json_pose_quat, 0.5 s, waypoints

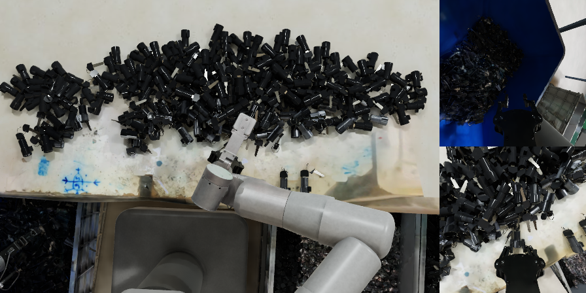R 377 -163 19, 31 -15 -94, -44 -90 0, 25. L 152 405 -161, 39 -29 -87, 54 -70 47, 44. Camera 299 -151 1292, 8 1 -100, 2 -100 -1
{"right": {"position": [0.377, -0.163, 0.019], "rotation": [0.038, 0.959, -0.224, 0.169], "gripper": 0.025}, "left": {"position": [0.152, 0.405, -0.161], "rotation": [0.209, 0.911, 0.327, 0.140], "gripper": 0.044}}

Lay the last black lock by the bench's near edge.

{"right": {"position": [0.360, -0.154, 0.026], "gripper": 0.000}, "left": {"rotation": [0.209, 0.911, 0.327, 0.141]}}
